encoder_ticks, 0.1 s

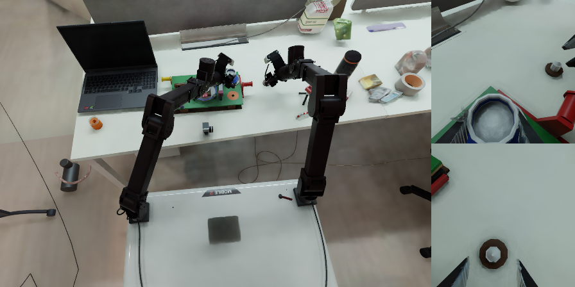R joints -5 124 94 -22 -21 -29, 550 -285 55, 56 31 -76, 51 -86 2, 44. L joints -32 147 118 3 15 11, 573 -96 77, 59 -69 -42, -76 -65 0, 46. Camera -198 31 886, 46 -3 -89, -10 -100 -2
1988,3461,3113,1794,1811,1720,44,1681,3724,3390,2083,2223,2168,46

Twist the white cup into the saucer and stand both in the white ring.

1988,3461,3113,1794,1811,1720,43,1682,3737,3404,2066,2239,2176,1
